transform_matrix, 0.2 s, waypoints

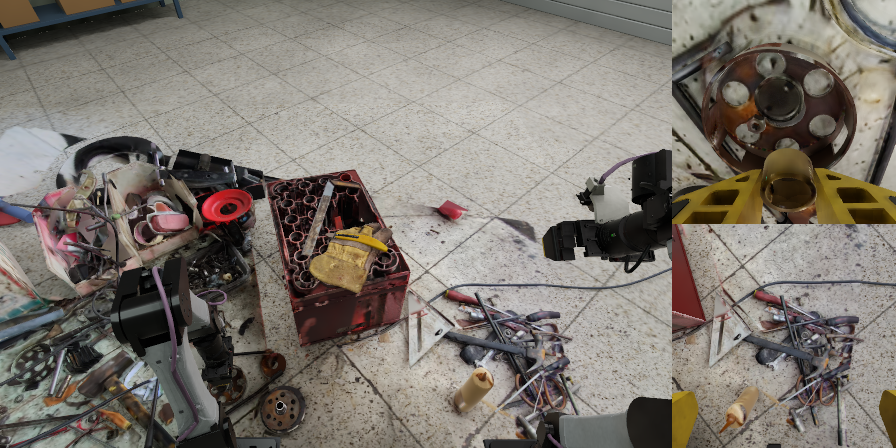R 282 -355 489, 48 1 -88, 1 -100 0, 94. L 210 381 71, -7 -2 -100, 98 17 -7, 25. Camera -128 74 1007, 67 2 -74, 1 -100 -2
right matrix: 0.876 0.007 0.482 0.282 0.004 -1.000 0.007 -0.355 0.482 -0.004 -0.876 0.489; gripper: 0.094
left matrix: -0.170 0.983 -0.069 0.210 0.985 0.169 -0.016 0.381 -0.004 -0.071 -0.997 0.071; gripper: 0.025

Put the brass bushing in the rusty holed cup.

right matrix: 0.876 0.008 0.482 0.283 0.005 -1.000 0.007 -0.355 0.482 -0.004 -0.876 0.489
left matrix: -0.170 0.985 -0.013 0.200 0.985 0.170 -0.003 0.375 -0.001 -0.013 -1.000 0.043; gripper: 0.000
